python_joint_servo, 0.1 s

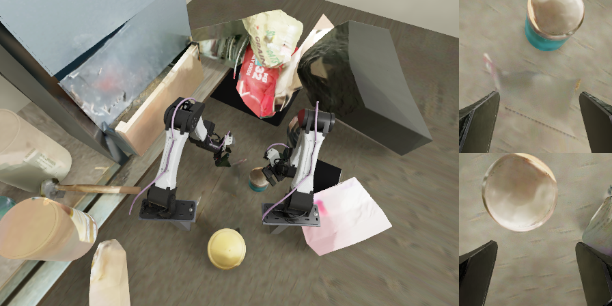R joints -10 147 26 53 -30 -50, 247 -211 190, 42 43 -80, 72 -69 1, 83. L joints -16 148 63 13 55 60, 316 12 217, -6 -83 -55, -99 -1 13, 83. Camera -189 -18 1234, 46 3 -89, 4 -100 -1
right.servo_j([-0.173, 2.559, 0.461, 0.928, -0.518, -0.876])
right.gripper.move(0.083)
left.servo_j([-0.279, 2.587, 1.092, 0.227, 0.958, 1.047])
left.gripper.move(0.083)

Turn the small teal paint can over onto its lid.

right.servo_j([-0.200, 2.681, 0.491, 1.010, -0.574, -0.948])
right.gripper.move(0.082)
left.servo_j([-0.322, 2.728, 1.169, 0.315, 1.029, 1.075])
